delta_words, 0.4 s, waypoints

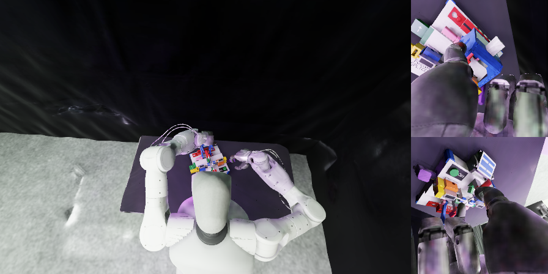R 215 1124 502, -25 96 -9, 33 0 -94, 27, tips -39 -77 199, -35 -110 197, -18 -75 99, 1 -78 91, 19 -87 80. L 30 1120 658, -17 88 44, 93 0 36, 84, tips -56 50 199, -57 148 200, -17 75 101, 3 76 93, 21 82 84. Camera 1324, 2 85 53, 100 -2 0

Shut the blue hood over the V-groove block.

R right 0 tipaway 0 open 3t500500500i500501500 L left 3 down 21 away 9 tipaway 0 open 2i500500500
